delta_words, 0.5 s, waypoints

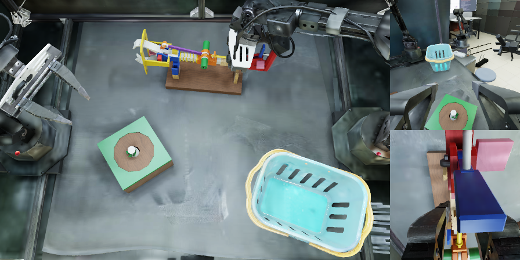R 88 749 447, -9 100 0, -9 -1 -100, 19. L -241 560 236, 83 26 -50, -52 3 -85, 52. Camera 862, -2 95 32, 100 2 0

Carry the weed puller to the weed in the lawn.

R left 6 up 46 near 1 tipaway 5 ccw 5 tipleft 2 close 19 L right 4 down 1 away 6 tipnear 2 tipleft 1 open 1
